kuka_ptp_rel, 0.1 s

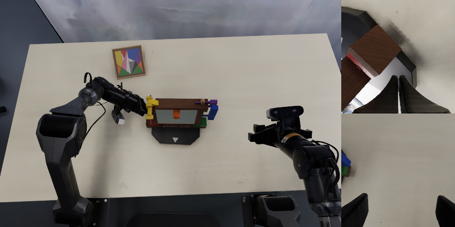R joints 1 50 -42 1 52 -2, 223 -286 233, 58 2 -81, 3 -100 0, 69. L joints -4 126 -76 -55 63 -103, 364 90 47, -16 -69 -71, 72 40 -56, 0. Camera 7 6 907, 37 0 -93, -3 -100 -1

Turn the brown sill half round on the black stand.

R: PTP_REL {A1 0.49, A2 0.10, A3 -0.13, A4 -0.31, A5 0.02, A6 0.49}
R: GRIP(70.4)
